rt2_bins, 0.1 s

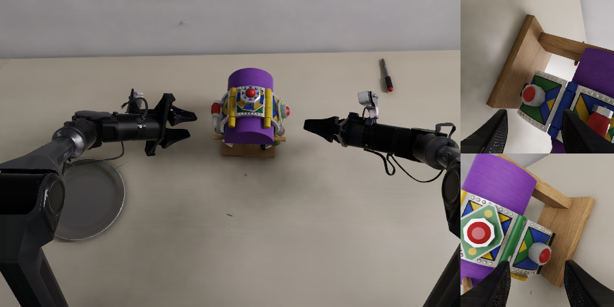R 436 -165 114, 39 85 -34, 37 -48 -79, 45. L 442 122 110, 32 -79 -51, 38 -39 84, 44. Camera 10 -1 872, 43 3 -90, 1 -100 -3

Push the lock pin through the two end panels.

0 127 126 129 128 128 128 137 127 130 129 128 128 128 138
